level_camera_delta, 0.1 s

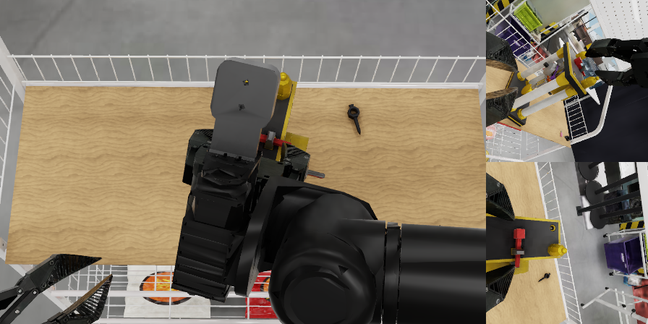R 12 757 308, 14 77 62, 97 0 -23, 57. L -162 838 186, 76 20 62, 50 43 -75, 20. Camera 1025, 0 94 35, 100 0 0

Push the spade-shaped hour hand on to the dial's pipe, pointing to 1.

R499501500500500500499 L500500500500500500501
